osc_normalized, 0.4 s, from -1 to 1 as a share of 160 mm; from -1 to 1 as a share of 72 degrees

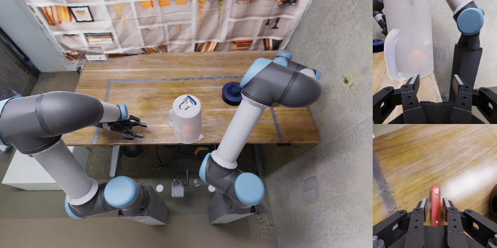R 524 -461 33, -49 26 -83, 48 88 0, 25. L 327 222 101, -19 -96 -21, -98 19 1, 52. Camera -156 -15 1011, 49 1 -87, -2 -100 -2

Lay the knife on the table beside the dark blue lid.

[-0.001, 0.003, 0.333, -0.001, -0.001, 0.000, 0.01, 0.000, 0.000, 0.000, 0.000, 0.000, 0.000, -0.23]
